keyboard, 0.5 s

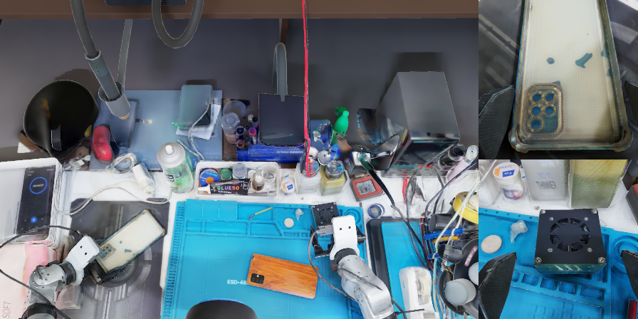R 197 992 320, -14 54 83, 99 2 16, 82. L -332 1027 262, 60 61 51, 65 -1 -76, 81. Camera 1043, -2 89 45, 100 2 0

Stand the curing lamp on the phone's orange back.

R> a5 f20 w23 L> x41
